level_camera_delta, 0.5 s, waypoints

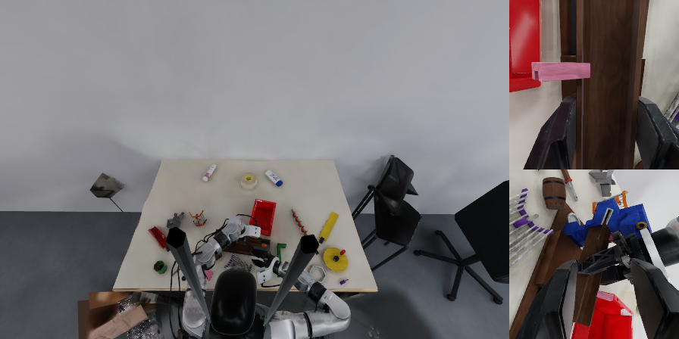R 5 900 294, -82 34 47, -7 -86 50, 36. L -30 982 399, 24 97 -3, -14 0 -99, 37. Camera 1061, 1 76 65, 100 -1 0

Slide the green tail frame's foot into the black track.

R544476528523471440501 L500500500500500500463
